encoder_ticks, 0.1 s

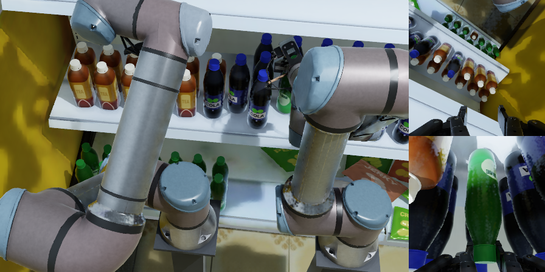R joints 94 -85 150 -210 -91 1, 470 -48 702, 82 4 -56, -5 100 0, 32. L joints 75 -135 98 -72 -69 -45, 240 384 1036, 40 27 -88, -56 83 0, 45. Camera -579 100 1792, 57 6 -82, 11 -99 0
3121,1081,3752,-340,1015,2063,32,2902,507,3167,1228,1267,1534,45

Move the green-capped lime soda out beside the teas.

3136,1038,3757,-301,988,2082,0,2902,507,3167,1228,1267,1534,46
